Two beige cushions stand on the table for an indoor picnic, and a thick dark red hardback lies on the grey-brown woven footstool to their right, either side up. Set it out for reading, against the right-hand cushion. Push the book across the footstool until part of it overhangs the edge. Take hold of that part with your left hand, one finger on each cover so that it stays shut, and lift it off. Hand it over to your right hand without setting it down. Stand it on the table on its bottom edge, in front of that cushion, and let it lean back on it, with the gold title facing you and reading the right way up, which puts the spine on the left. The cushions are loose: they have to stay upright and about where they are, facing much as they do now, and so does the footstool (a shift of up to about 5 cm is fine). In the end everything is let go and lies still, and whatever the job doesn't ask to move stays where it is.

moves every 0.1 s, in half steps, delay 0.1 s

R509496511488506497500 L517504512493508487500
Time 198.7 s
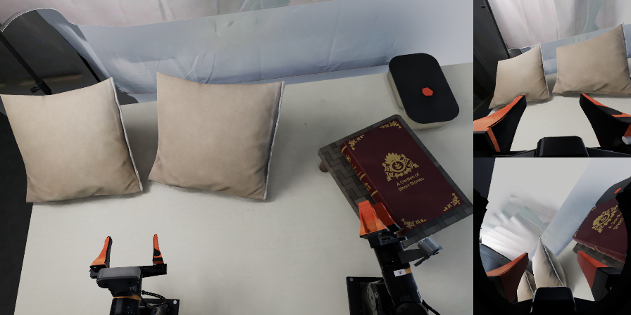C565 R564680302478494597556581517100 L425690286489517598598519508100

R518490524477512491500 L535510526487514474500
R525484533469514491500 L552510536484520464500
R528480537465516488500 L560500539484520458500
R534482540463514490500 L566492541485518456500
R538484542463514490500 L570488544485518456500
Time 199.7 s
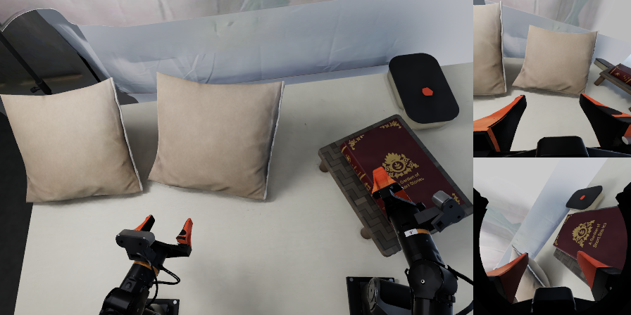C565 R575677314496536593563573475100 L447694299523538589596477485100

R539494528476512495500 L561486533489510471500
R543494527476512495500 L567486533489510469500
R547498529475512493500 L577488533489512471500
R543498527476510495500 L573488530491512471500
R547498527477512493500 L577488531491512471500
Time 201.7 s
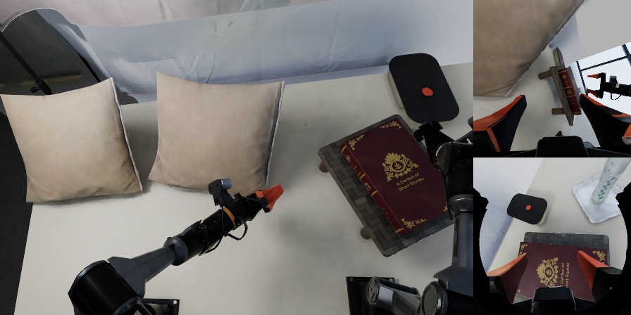C565 R609682333530584545551526418100 L508699317573534559550414488100

R540514524477514485500 L591506500485514468500
R536514524479514488500 L585504499487514470500
R534516524479514486500 L583506497487514470500
R530514523481514486500 L579504495487514472500
R528514521482514484500 L573504492487514474500
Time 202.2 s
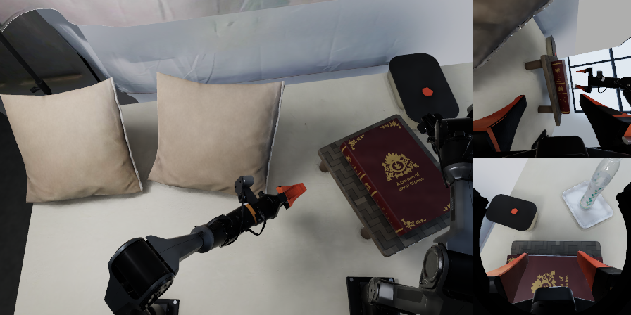C565 R616686338540587529546509411100 L524703318583526550532406495100

R521508514489510489500 L553500494492510481500
R513502507495506493500 L545498495494510483500
R508496505 L539498494494508483500
R506494505 L539498492494508483500
R506496503 L535498492496508485500
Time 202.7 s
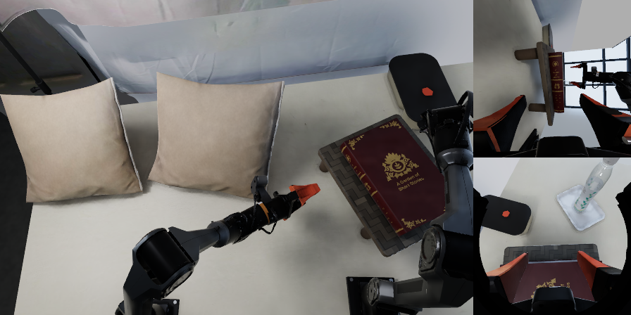C565 R619688340546587520541499409100 L535705317588519543520402501100

R504498502 L531498493495508487500
R504498502 L527496495497506490500
L525496495497506490500
L525496493497506490500
L523496492497506490500
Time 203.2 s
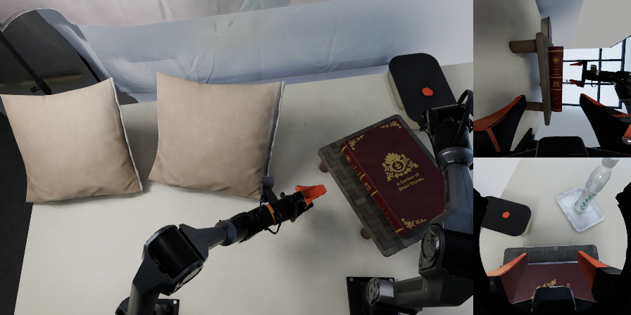C565 R620688340547586520541498409100 L540707316591515539514401505100

L517494494499504492500
L513492495501504494500
L508492497
L508492497
L508492497
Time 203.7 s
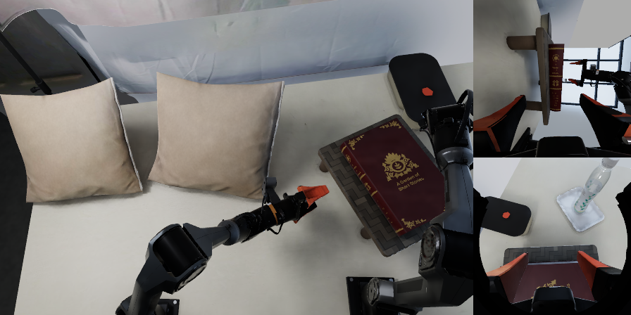C565 R620688340547586520541498409100 L542707316592513538512401506100

L506492499
L506494499
L504496498
hold
hold
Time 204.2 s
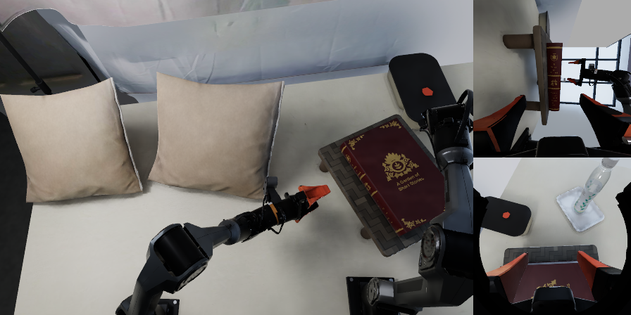C565 R620688340547586520541498409100 L542706316592512537511401505100

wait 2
R504530502493500513500 L510500503
R505560507487498527500 L521502506500500496500
R504558504487498525500 L519502506
R504568504487498531500 L521504506
R505572507486498535500 L523502511500498496500
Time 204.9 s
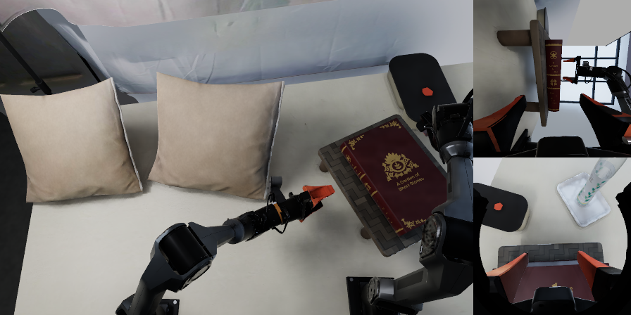C565 R620695341538592514541497409100 L546706316593510536509400504100

R506558505489498529500 L517500510
R502562502489498531500 L519502512500496496500
R500570504486498535500 L523502513
R481560494489498531500 L529502515502496496500
R460544482491500525500 L531502515502498496500
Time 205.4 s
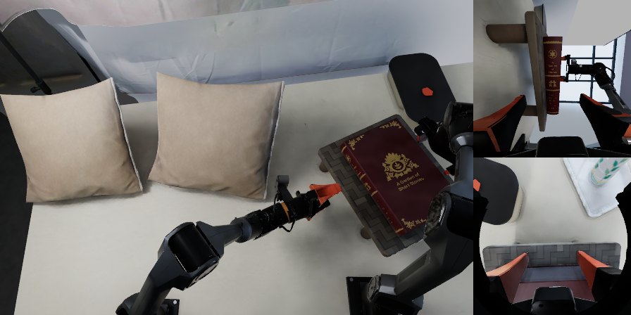C565 R621707343520598507542498409100 L550706317593507536506400503100

R447520472496500516500 L531504515502496496500
R441510467497500510500 L531506515502496496500
R430510458493498511500 L519506512
R419514451491498513500 L507506511
R413516450489498513500 L499504508
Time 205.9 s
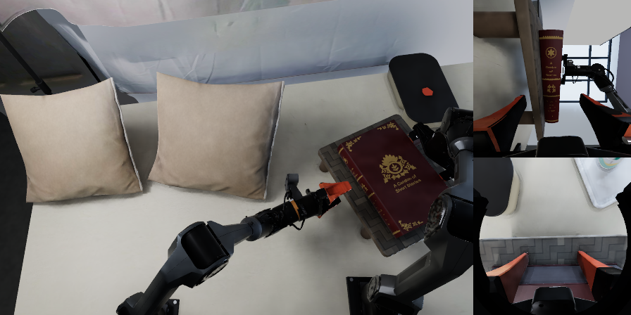C565 R616711340513599507542501409100 L557707318593502536502400501100

R409518450489500513500 L497504508
R407520450489500513500 L497504508
R407522448489500513500 L497504508
R407522448487500513500 L497502506
R405524445487500513500 L498502504
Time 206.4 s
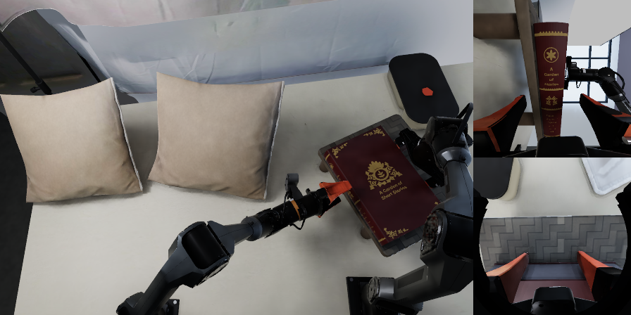C565 R606710336513599508543502410100 L557707319593503537502400501100

R405524445487502513500
R406526443487502513500
R406526441485502512500
R406526439485502512500
R450520460485502512500
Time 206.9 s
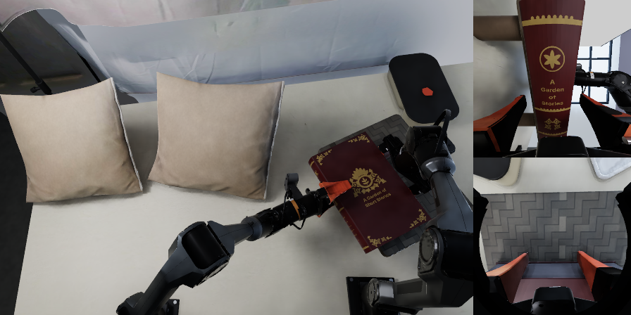C565 R595709331514599509544502410100 L557707319593503537503400501100

R496514479485504512500
R531510495485504512500
R529508495487504511500
R528478505502500496500
R519454510512498485500
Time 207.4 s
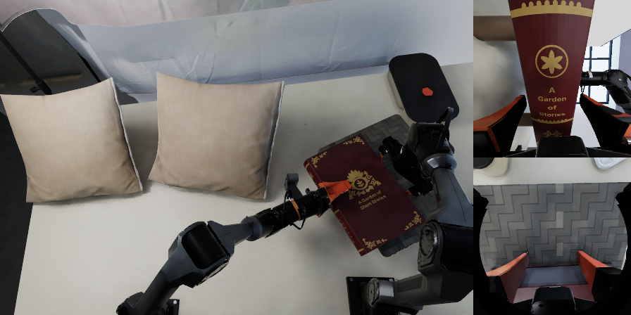C565 R595710330509600502542498409100 L557707319593503537503400501100

R517444512516498482500
R513456507514500485500
R511464505511500489500
R510468503511500489500
R508466505511500489500
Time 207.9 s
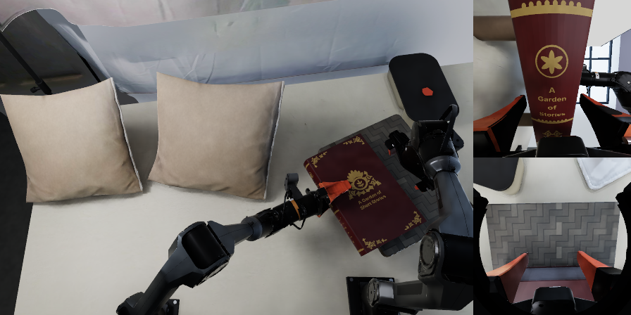C565 R599703332518598510544501410100 L557707319593503537503400501100

R508468505511500489500
R508472505509500491500
R506474505509500493500
R506474505509500493500
R506474505509500493500
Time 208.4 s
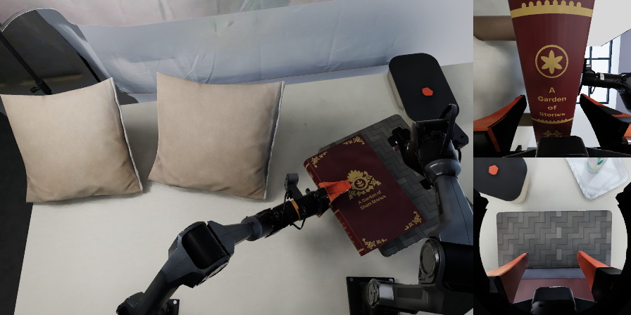C565 R600698333525596514544502410100 L557707319593503537503400501100

R504478504507500495500
R502484502504500496500
R502488500
R500492498
R500492498
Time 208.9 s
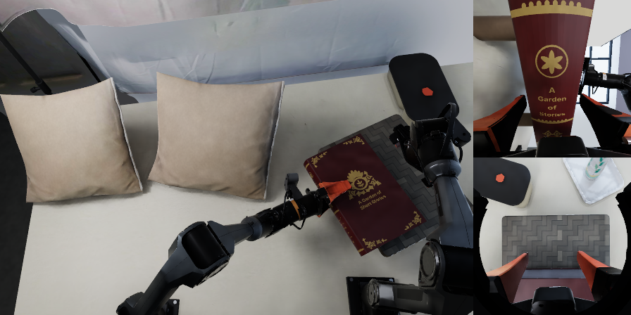C565 R601696334527595517544503410100 L557707319593503537503400501100

R500492498
R500492498
R500494498
hold
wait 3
L500500500500500500460
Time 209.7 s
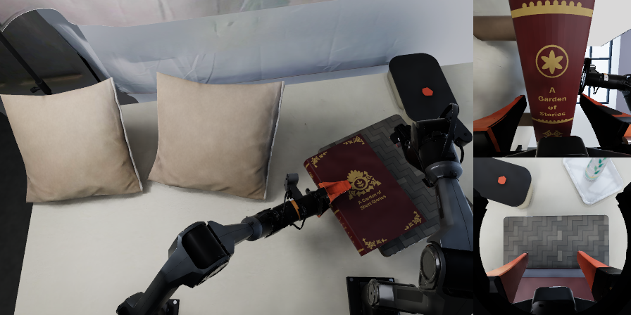C565 R601695333527595518544504410100 L557707319593503537503400501100

L500500500500500500460
L500500500500500500460
L500500500500500500460
L500500500500500500460
L500498500500500498460
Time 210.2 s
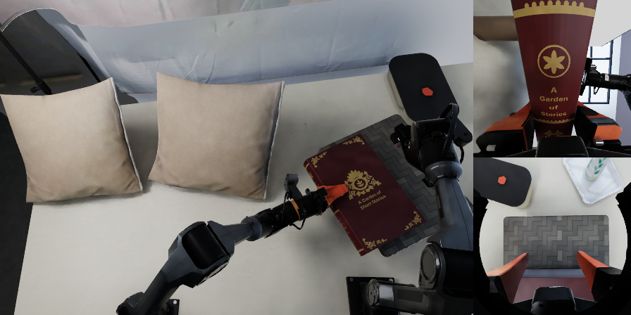C565 R601695333527595518544504410100 L557708319593504537503400502051

L500498500500500500460
L500498500500500500460
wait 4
L500476500
L498456500
L498458500
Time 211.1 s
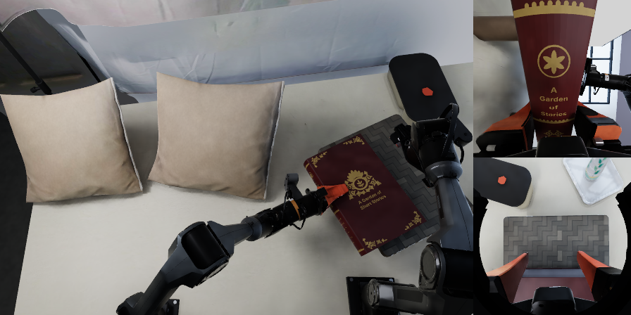C565 R601695333527595518544504410100 L557707319593505537504400502051

L498450498
L500440498503502492490
L500432498503502490490
L500428498505502489490
L500426498505502487490
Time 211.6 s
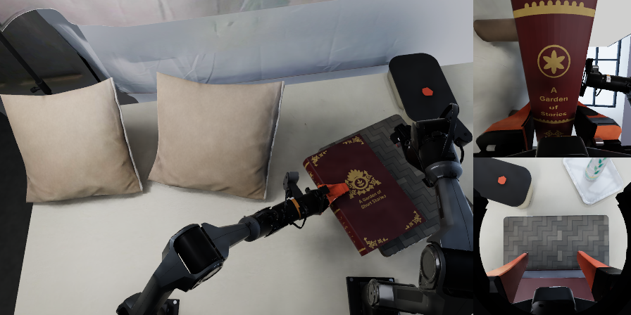C565 R601695333527595518544504410100 L556705319592510538509401505051

L502424498507502487490
L504420498508504485490
L504416498508504483490
L504412498510504481490
L504412498510502479490
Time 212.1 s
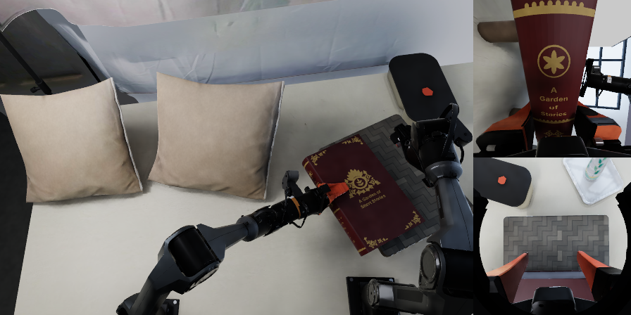C565 R601695333527595518544504410100 L556704319591515538513401507051

L506414499510502479490
L506416499510504479490
L506416499511504477490
L506416499511502477490
L506416499511502477490
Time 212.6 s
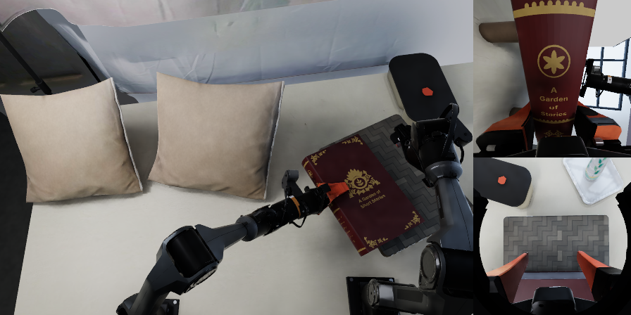C565 R601695333527595518544504410100 L555704319591516538514401507051

L506420499510502479490
L506426499510502479490
L506432499510502479490
L506444501508502483490
L504460500505502487490
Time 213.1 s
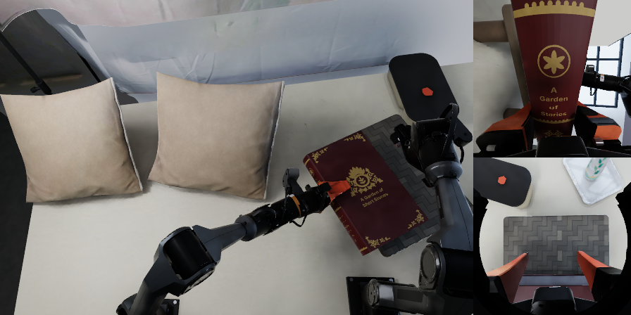C565 R601695333527595518544504410100 L556700319592513537512401505051

L502480500501500492490
hold
L500510502
L500510504
L500510502
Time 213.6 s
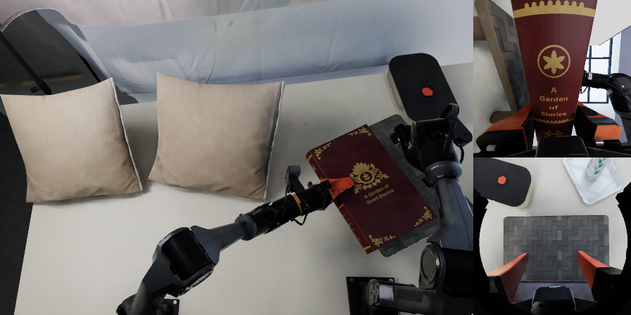C565 R601695333527595518544504410100 L556693319593505537505400502051

L500510502
L500510502
L500508502
L500506502
L500504502
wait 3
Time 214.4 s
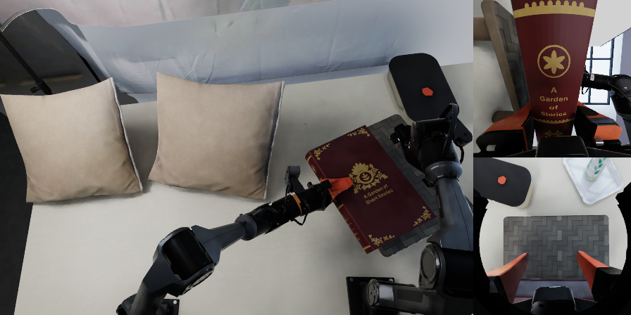C565 R601695333527595518544504410100 L556694319593506537505400503051

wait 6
R506490501502488498500
R512482501504476498500
R512474503506464497500
R511472507509462495500
R507470509509460493500
R503470510509460493500
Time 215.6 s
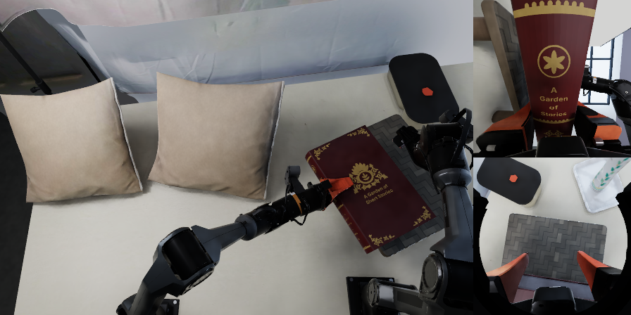C565 R603691333526594524559504420100 L556694319593506537505400503051

R499470510509458493500
R497470510509458491500
R495474510509460491500 L485476490511502507490
R493476509507464491500 L470452481521504512490
R493480509507470493500 L464442476527506515490
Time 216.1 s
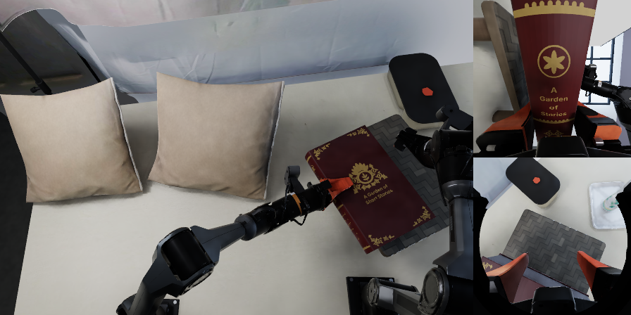C565 R602686333523591534579503439100 L555693318593507537507400502051

R491478511507468491500 L457432471534506518490
R489476511509466491500 L452432465538506522490
R489480509509472493500 L459456471530504519490
R487478509509470491500 L457470469530504523490
R483476510509464489500 L451478467533504526490
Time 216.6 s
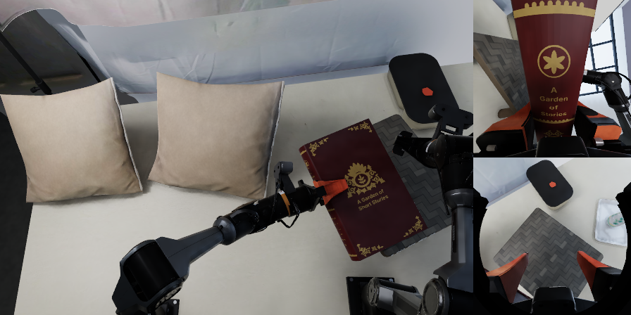C565 R600683333520590540590499456100 L548679313594508534515403482051

R477474510510458485500 L444484464539502532490
R473472509510456485500 L442486461543502533490
R467472508510456485500 L444492464543502533490
R463474510510454485500 L443498466543502531490
R459474510510454485500 L445508468543502531490
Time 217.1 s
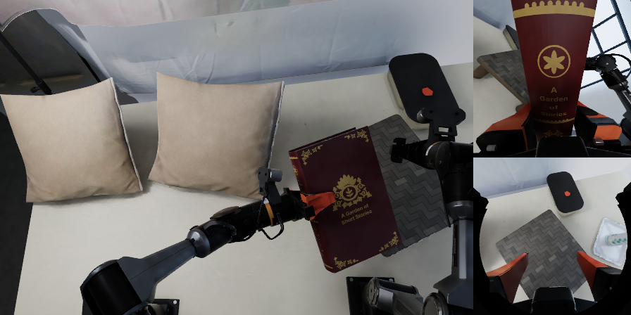C565 R596678333516586548598491484100 L537671305593515533529415455051

R457476507510452483500 L447514470545502533490
R455476505512452483500 L449522472545502533490
R453478505512452483500 L448526474545502533490
R451478505512452483500 L450530478545502533490
R449478503512454483500 L450534480545502533490
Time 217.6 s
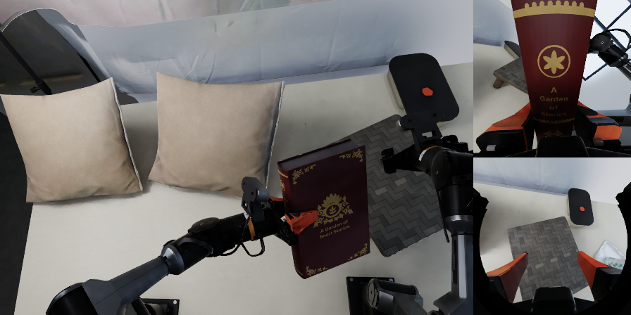C565 R588675332508583555597480516100 L527670297592520533538438432051

R448480500512454483500 L452536483545502533490
R446480498512452485500 L451538485547502533490
R444482496512452485500 L453540487547502531490
R442484496512452485500 L453542489547502531490
R441486492512452485500 L454544493547504531490
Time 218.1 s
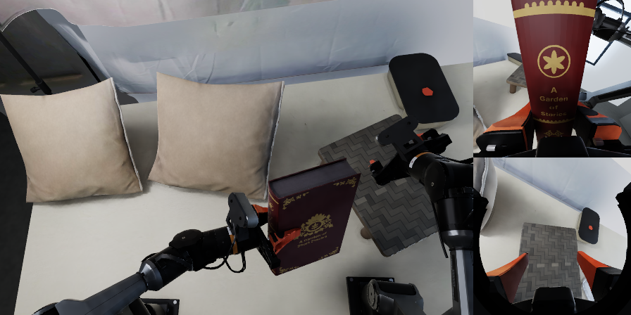C565 R578673330499580560583468545100 L518671290591523534540466415051

R441486490512452485500 L454544493549504529490
R441486488514452485500 L456544495549504527490
R439488485514452485500 L456542493551506528490
R440490481514452485500 L458536495552506526490
R440490481513452487500 L458534495552506524490
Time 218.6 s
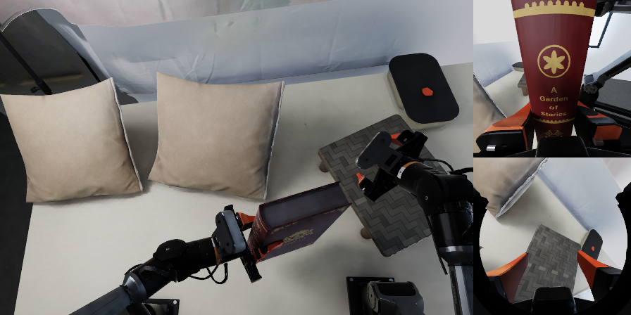C565 R567671326487578561559457568100 L509675286591523535536499407051

R440492477513452487500 L458532497552506520490
R438494475513452487500 L458530499552506518490
R439496471511452487500 L458524501553504516490
R441498467511452489500 L458520501553502514490
R442500463511452489500 L457512503553498512490
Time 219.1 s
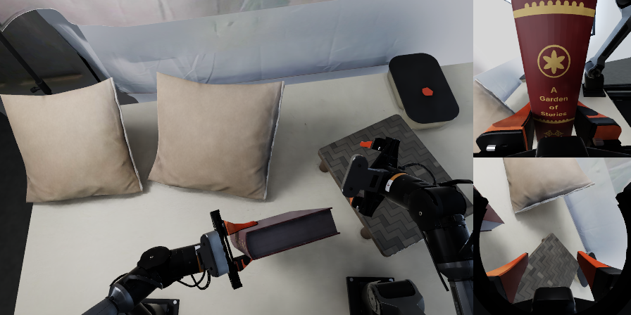C565 R555671320474576560528447580100 L501676283592516535529532410051

R442502459511452491500 L459508508553496508490
R442504456511450491500 L459502510554494506490
R445504454511450491500 L457500511554492504490
R449504454509454491500 L470506513538492506490
R456504457509460493500 L485514512519492506490
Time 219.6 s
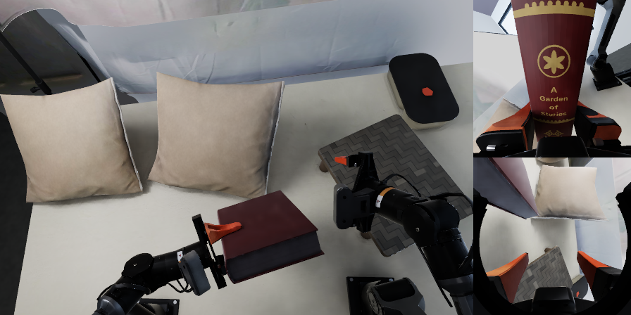C565 R546672312462575554498441580100 L494672282593503537529558423051

R464504464506466497500 L494522515507492509490
R476502477504478498500 L496526516503492508490
R480500482504482500500 L496528518501492508490
R480500482502484500500 L496526518501492508490
R480500482502484500500 L496524518499492508490
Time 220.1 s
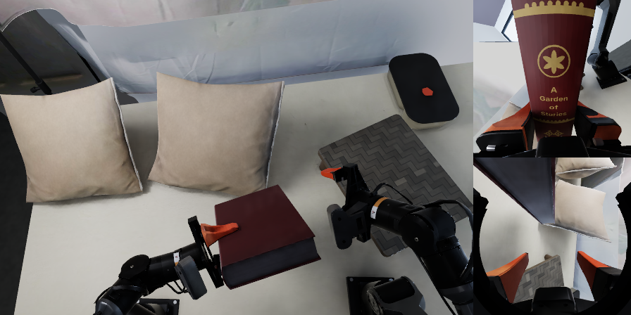C565 R540674305454575548477438575100 L492671282593500538529565430051

R482500482502486500500 L496518516497494506490
R484500484502486502500 L499512512498496504490
R484500484502486502500 L499504506
R482500484502486502500
R485500488502490502500
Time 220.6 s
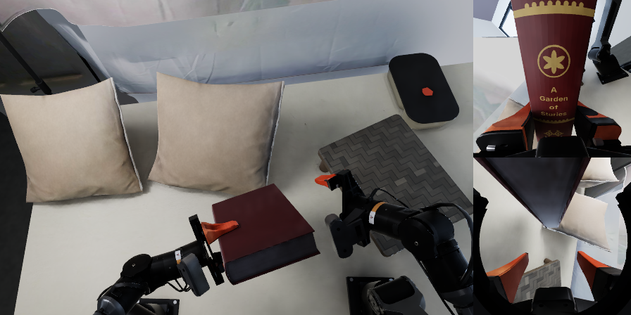C565 R537675302451575545469437571100 L492674284592503540529565430051

R489498493
R492496497
R494496499
R494496499
R492496499
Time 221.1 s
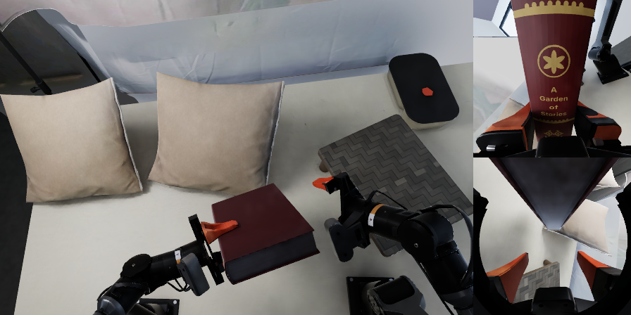C565 R536675301450575544467437570100 L492674284591503540529565430051

R494496499
R498498502
R498498502
hold
hold
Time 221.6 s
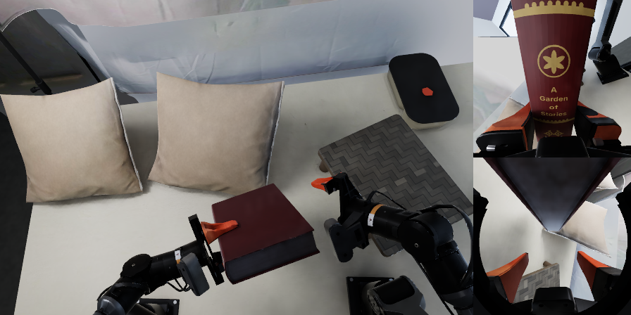C565 R536674301448574543467436570100 L492674284591503540529565430051

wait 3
R480486482497494510500
R460474459494486521500
R457472455491484523500
R452468446489480525500
R446468440489476525500
